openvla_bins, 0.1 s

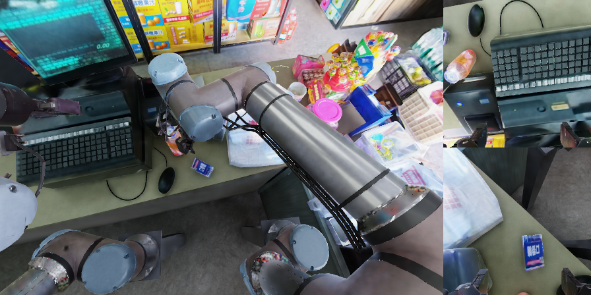R -77 -19 651, 11 46 88, -52 78 -34, 87. L -390 -87 453, -7 -9 99, -100 6 -6, 88. Camera 812, 4 -38 -92

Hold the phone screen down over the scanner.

123 104 138 128 132 139 254 128 128 128 128 128 128 255
